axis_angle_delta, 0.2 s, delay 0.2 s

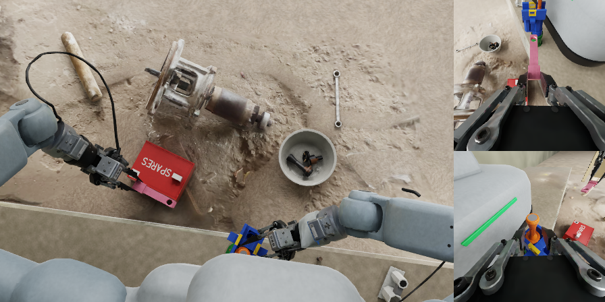R 127 3 303, -37 77 -52, 90 43 -1, 37. L 249 281 319, -23 -65 -73, -94 33 0, 24. Camera 100 44 1551, 21 3 -98, 14 -99 0

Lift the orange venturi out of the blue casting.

right position: -0.3 0.3 -0.4; rotation: 0.06 0.22 0.97 0.1; gripper: 0.0
left position: 0.0 0.0 0.0; gripper: 0.0
